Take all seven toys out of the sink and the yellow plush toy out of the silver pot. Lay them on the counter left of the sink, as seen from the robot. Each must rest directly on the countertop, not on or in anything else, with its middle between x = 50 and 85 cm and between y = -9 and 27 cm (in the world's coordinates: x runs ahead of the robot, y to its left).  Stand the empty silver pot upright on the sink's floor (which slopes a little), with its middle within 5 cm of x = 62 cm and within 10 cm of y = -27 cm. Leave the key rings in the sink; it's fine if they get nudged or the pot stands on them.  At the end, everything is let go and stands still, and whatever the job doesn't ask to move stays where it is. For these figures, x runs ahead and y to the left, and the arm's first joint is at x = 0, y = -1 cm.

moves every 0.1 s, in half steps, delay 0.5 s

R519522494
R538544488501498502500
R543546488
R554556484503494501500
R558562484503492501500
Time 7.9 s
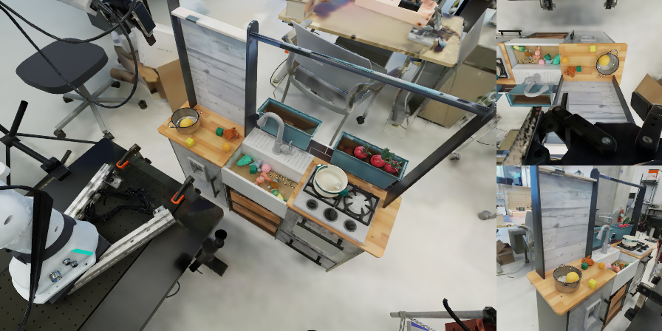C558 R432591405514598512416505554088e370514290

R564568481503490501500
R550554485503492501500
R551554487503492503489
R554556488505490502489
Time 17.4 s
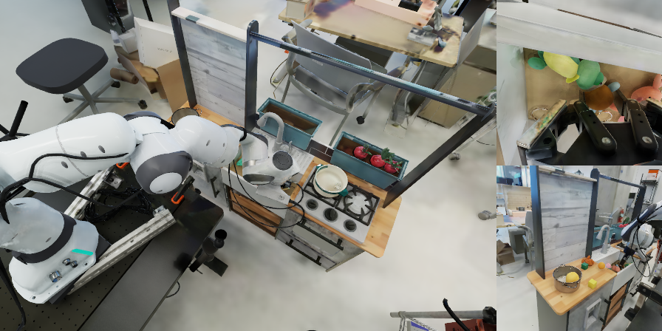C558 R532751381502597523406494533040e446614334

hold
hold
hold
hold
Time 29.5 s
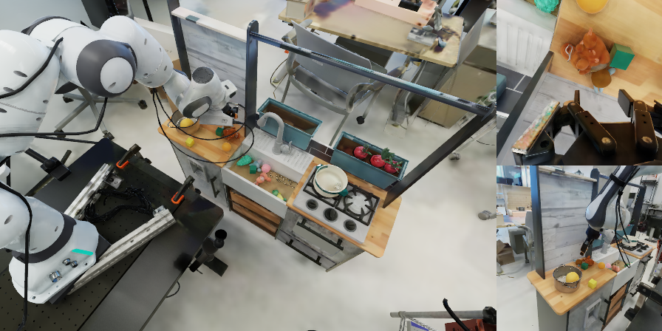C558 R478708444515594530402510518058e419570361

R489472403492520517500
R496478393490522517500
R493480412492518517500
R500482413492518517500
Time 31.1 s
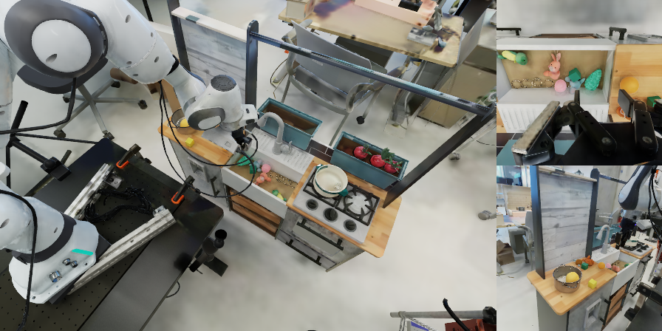C558 R492697395508599507416503554058e420550348

R546560491491516510500
R552576500489518511500
R544568501492512508500
R541576509492512508500
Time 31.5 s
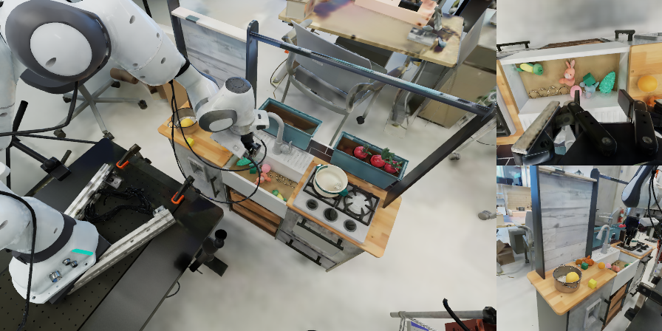C558 R502696387505600503423502564058e423552347

R537582515492512508500
R536582517493512509500
R531576517495510509500
R527570512496508506500
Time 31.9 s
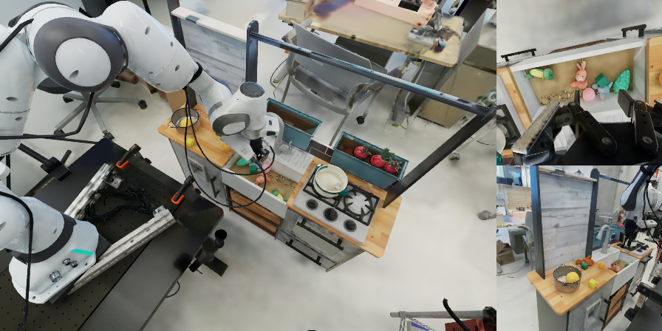C558 R509703385503600498429503570058e427561349

R521560508496506506500
R516550506497504508500
R510542504499502507500
R510534502499502507500
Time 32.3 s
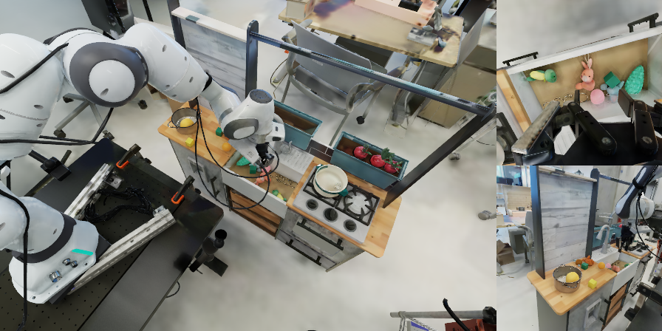C558 R513714387501600495433505574058e431572352

R507530501501502506500
R504526500501502506500
R503526501501502506500
R503526501499502507500
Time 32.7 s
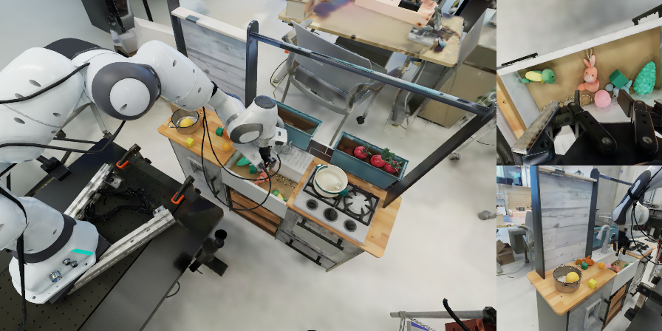C558 R516721388501600493435506575058e433581353

R500522500499502507500
R500516500501502506500
R499510498501502506500
R498506496501502506500
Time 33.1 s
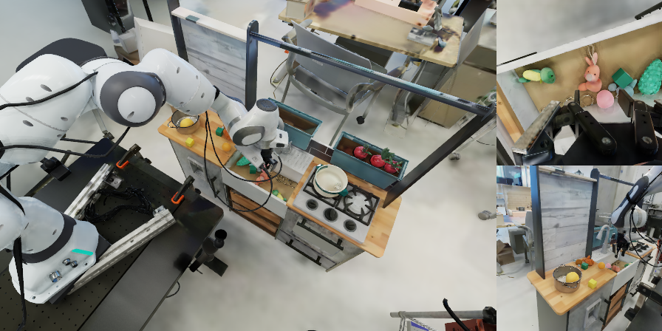C558 R517724389501600493435506576058e434586353

R498504496501502506500
R496504495501500508500
R497504497501500506500
R497504499
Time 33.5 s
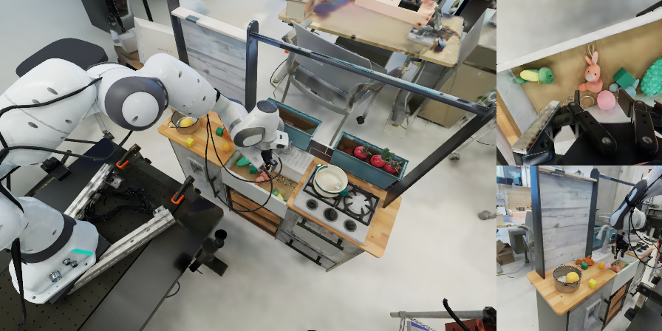C558 R518727389501600492435507576058e435588353

R495504504
R495502504
R495502504
hold
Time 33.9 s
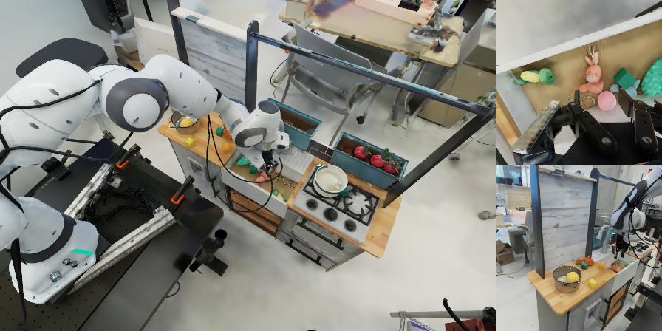C558 R518727389500600492436506576058e435589352

hold
hold
hold
R500524496
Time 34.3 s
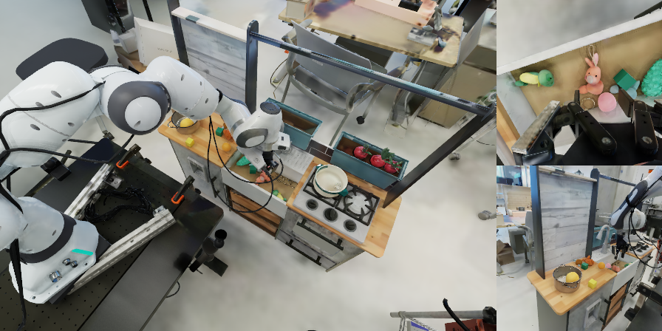C558 R518728389498600492436505577058e436590352

R500552496500498500500
R501580493500496500500
R503598492500494500500
R507578497
R510568502
R511558506
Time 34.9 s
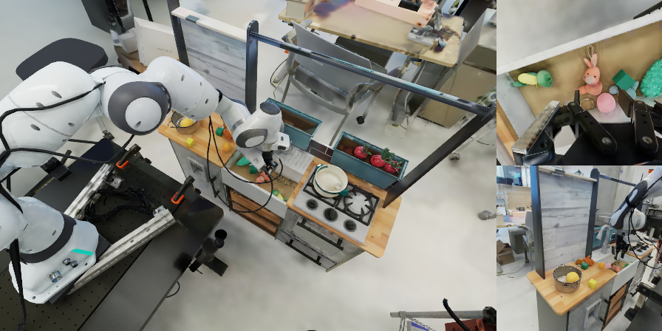C558 R517729389498600492436504577058e436591352

R512548508
R511546506
R511538506
R509532507
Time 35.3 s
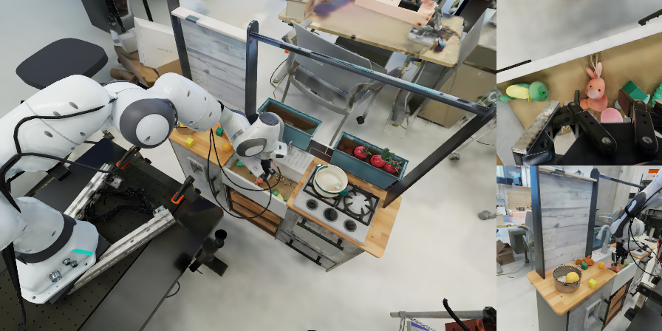C558 R516740386496600491435504576058e437600350

R509522507
R508512508
R505506507501502497460
R505502507502502499460
